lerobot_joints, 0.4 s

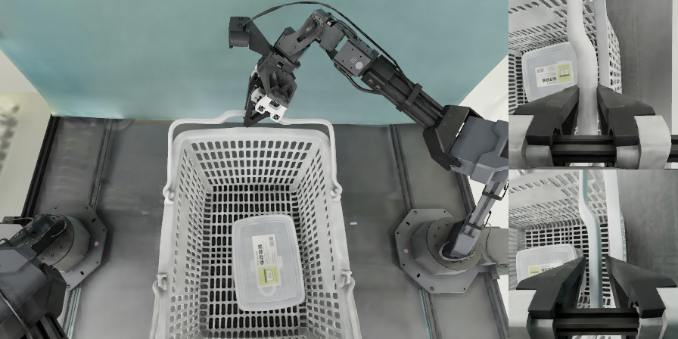R joints -37 22 -36 36 88 -25, 200 12 311, -33 53 -78, 92 0 -39, 16. L joints -40 30 -49 35 96 -25, -241 -7 306, 33 -49 -80, -92 2 -39, 11. Camera -142 8 840, 40 -2 -92, 0 -100 2
{"right_j1.pos": -36.6, "right_j2.pos": 21.8, "right_j3.pos": -36.1, "right_j4.pos": 35.7, "right_j5.pos": 87.7, "right_j6.pos": -25.5, "right_grip.pos": 25, "left_j1.pos": -39.6, "left_j2.pos": 30.3, "left_j3.pos": -49.4, "left_j4.pos": 35.3, "left_j5.pos": 96.2, "left_j6.pos": -24.8, "left_grip.pos": 17}

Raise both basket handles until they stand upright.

{"right_j1.pos": -36.0, "right_j2.pos": 22.4, "right_j3.pos": -35.6, "right_j4.pos": 35.3, "right_j5.pos": 88.2, "right_j6.pos": -25.6, "right_grip.pos": 23, "left_j1.pos": -39.5, "left_j2.pos": 30.0, "left_j3.pos": -49.6, "left_j4.pos": 35.9, "left_j5.pos": 95.9, "left_j6.pos": -24.6, "left_grip.pos": 9}
